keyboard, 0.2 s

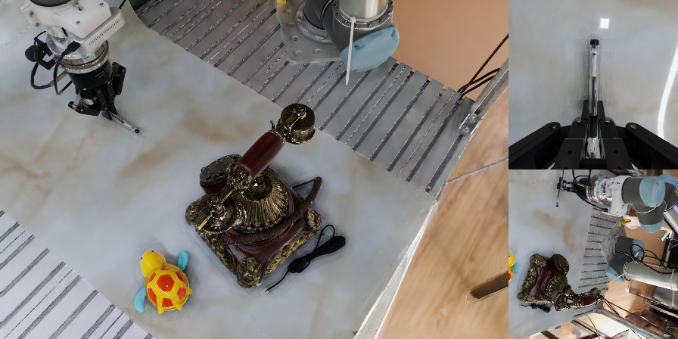R -271 729 534, 1 100 0, -55 1 -84, 9. Camera 750, 3 87 49, 100 -3 0

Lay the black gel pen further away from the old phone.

> x9
